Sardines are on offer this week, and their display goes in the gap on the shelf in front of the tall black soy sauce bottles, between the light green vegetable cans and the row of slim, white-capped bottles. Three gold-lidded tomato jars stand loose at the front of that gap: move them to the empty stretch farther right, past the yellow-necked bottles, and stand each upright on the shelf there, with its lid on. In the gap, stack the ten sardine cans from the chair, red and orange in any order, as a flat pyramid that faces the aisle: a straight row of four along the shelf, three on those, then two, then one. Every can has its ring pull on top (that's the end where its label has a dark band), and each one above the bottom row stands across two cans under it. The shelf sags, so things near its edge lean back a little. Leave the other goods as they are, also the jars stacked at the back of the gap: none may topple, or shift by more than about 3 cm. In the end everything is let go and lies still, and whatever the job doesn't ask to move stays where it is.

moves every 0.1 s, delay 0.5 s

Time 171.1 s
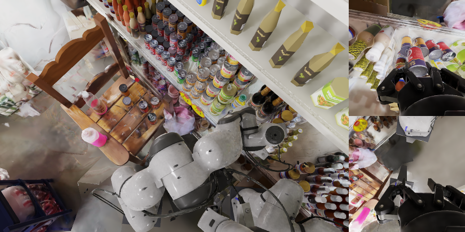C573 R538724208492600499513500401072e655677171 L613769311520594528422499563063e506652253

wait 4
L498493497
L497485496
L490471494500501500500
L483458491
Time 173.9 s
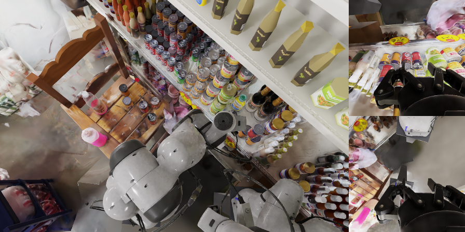C573 R538724208492600499513500401072e655677171 L572768319529593522438500579072e483640247

L465503504502508499500
L463504505501509498500
L458506507501510498500
L466504504501508498500
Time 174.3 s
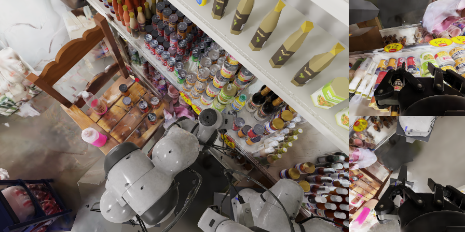C573 R538724208492600499513500401072e655677171 L560770322532593520444501583072e481639246

L467504503500508498500
L467504502499509498500
L462506503499509497500
L470503502499508497500
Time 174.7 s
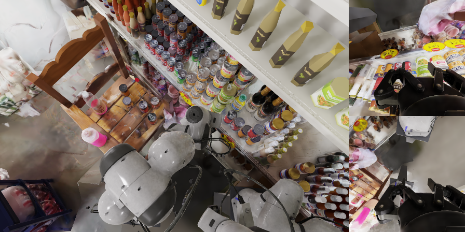C573 R538724208492600499513500401072e655677171 L547774325533592519450500587072e479639245

L469503502500507497500
L469504503500508496500
L464506503500508496500
L472504502500507496500
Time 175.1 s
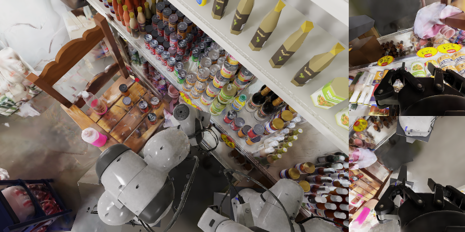C573 R538724208492600499513500401072e655677171 L536777327534592518455499589072e477639246

L471505503500507496500
L471506504500507496500
L466509505500507496500
L474507504500506496500
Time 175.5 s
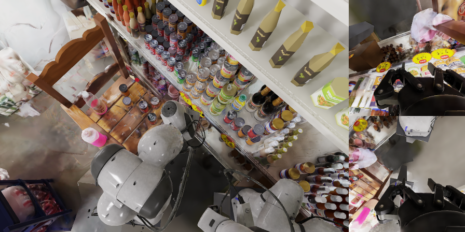C573 R538724208492600499513500401072e655677171 L526779329535592516459499591072e475639247

L472509505500506496500
L471511506500506496500
L466513508500506496500
L474511508500505496500
